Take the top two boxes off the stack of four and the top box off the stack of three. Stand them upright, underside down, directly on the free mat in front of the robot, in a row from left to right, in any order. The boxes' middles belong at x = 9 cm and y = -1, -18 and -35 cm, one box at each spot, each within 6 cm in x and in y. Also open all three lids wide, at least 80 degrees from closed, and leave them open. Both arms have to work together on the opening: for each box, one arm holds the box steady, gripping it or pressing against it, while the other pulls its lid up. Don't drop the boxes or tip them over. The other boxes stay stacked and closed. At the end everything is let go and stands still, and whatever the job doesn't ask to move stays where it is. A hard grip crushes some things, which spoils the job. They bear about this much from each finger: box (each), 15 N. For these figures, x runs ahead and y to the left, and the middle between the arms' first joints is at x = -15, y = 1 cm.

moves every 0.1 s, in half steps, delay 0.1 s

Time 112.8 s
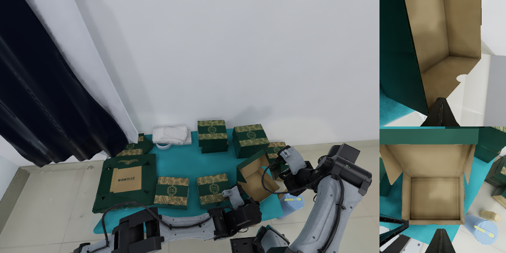C552 R574655315477586546586496551000 L562693302570552549552416516000

R494492499 L506430497504498486500
R496496500 L509434495504500486500
L509452493501500490500
L507476493501502494500
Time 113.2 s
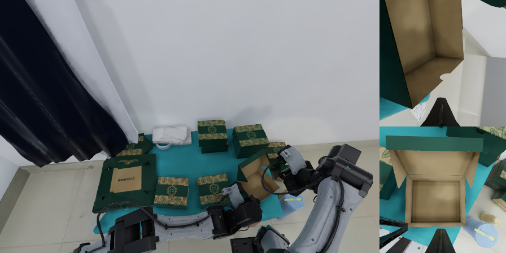C552 R573654315476584548586496551000 L562685303572548550547413516000

L507494493
L507498495
L505498495
L504498496
L504498498
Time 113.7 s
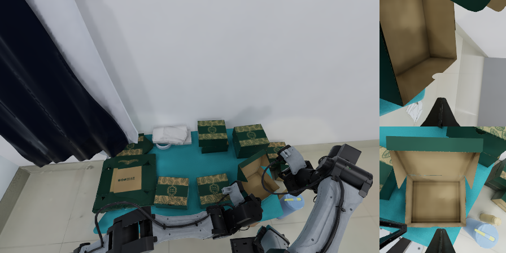C552 R573654315476584548586496551000 L562684303572548550547413516000

hold
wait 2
R493500491 L496500500502506500500
R484500482498504500500 L488500499504510502500
R464502464498508502500 L468506496507522509500
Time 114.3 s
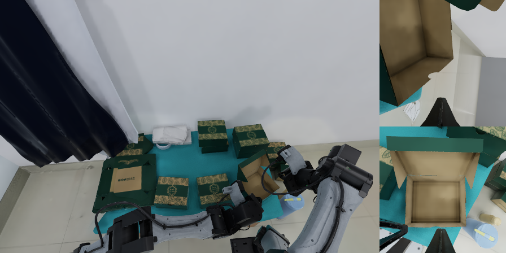C552 R573653314476584549586495551000 L563683303574546550545412515000

R450506448496514504500 L450510496510532515500
R439516436491516505500 L441508501512538518500
R439522434487518507500 L441506505514542520500
R458524449487518507500 L454508499512536518500
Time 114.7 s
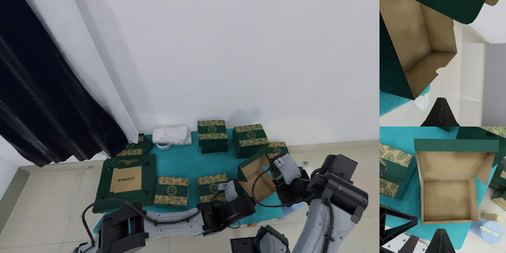C552 R563651305480583553588492547000 L555683304577548541551414504000

R457524453485522506500 L452512500514540516500
R449528454483524508500 L443516505514546518500
R445526467483530508500 L436518529516546520500
R461524491483542506500 L438512547516546518500
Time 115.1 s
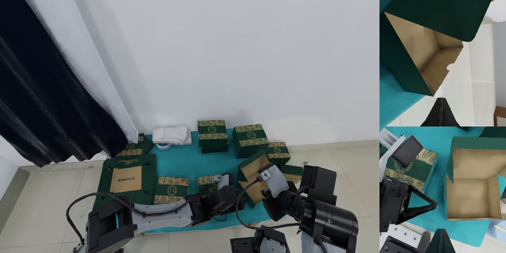C552 R550650297475582551584492553000 L547682307580551530556418489000

R485528508481556504500 L447516540512542516500
R495528524486564500500 L449520536510542515500
R492528537490562497500 L449520536510542515500
R487528543493554495500 L453512541511540513500
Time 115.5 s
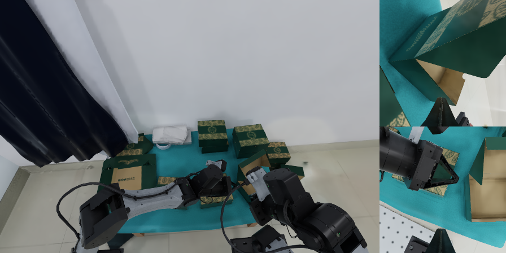C552 R542652296476585547589500545000 L539684318580557520560424476000

R478548536497546494500 L456502545513542510500
R471566527499540494500 L460496546513544508500
R484558518499532492500 L475502527511536505500
R492564515501532492500 L480514516510532503500
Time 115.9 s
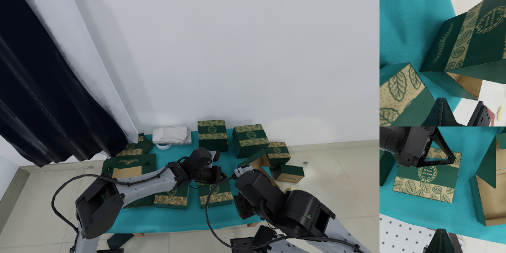C552 R535658299483587546595501532000 L531682328579560511559428463000

R489572509505526495500 L481528506505530507500
R486586502503522492500 L477536503503530508500
R488590503503522492500 L474538515505528509500
R488592503503522492500 L472542517505526509500
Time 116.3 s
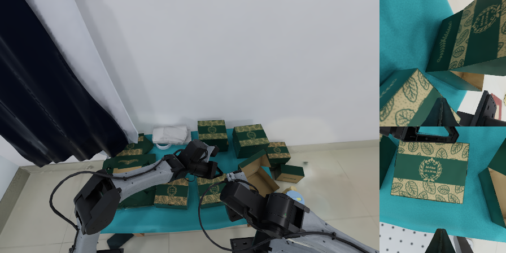C552 R530669299485587547596503526000 L527682330579561504556431453000

R488592501503520490500 L474542513503526508500
R498564502505516491500 L483538506501522508500
R502558504505516491500 L487536505501520506500
R499554506507514493500 L487536505501518506500
